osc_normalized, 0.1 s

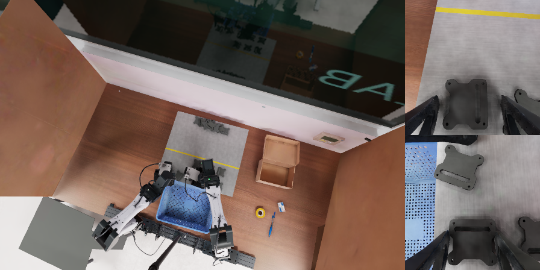R 333 16 143, -3 53 -85, 100 2 -2, 49. L 321 165 141, 61 6 -79, 11 -99 1, 65. Camera 228 -86 1475, 25 10 -96, 31 -95 -1

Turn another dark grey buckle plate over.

[0.011, 0.005, 0.066, 0.004, -0.012, -0.001, -0.36, 0.000, -0.005, -0.001, -0.009, 0.002, -0.002, 0.48]
